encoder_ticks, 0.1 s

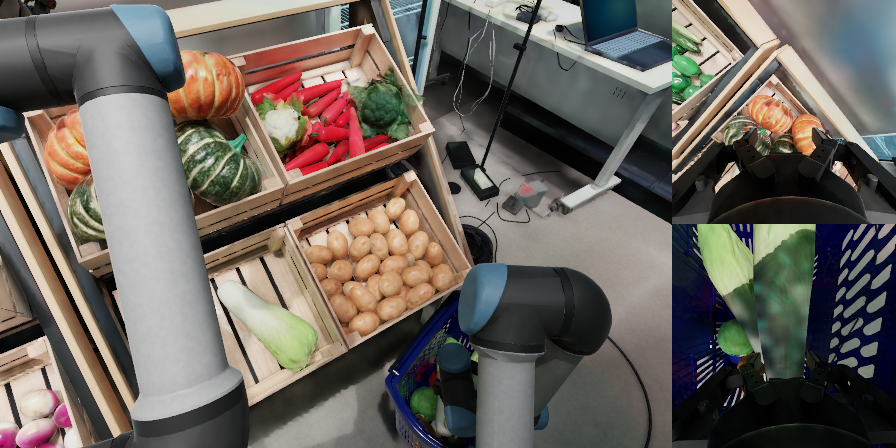R joints -179 -39 134 -182 -104 32, 383 -173 249, -5 -25 -97, -51 -83 24, 71. L joints -158 -88 48 -97 -85 -55, 458 608 1201, 65 36 -67, 76 -30 57, 85. Camera -70 142 1459, 69 6 -73, 8 -100 0
7,1603,3573,-22,862,2411,71,253,1042,2594,942,1085,1418,85

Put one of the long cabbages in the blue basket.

6,1666,3578,-88,862,2410,31,253,1042,2594,942,1085,1418,85
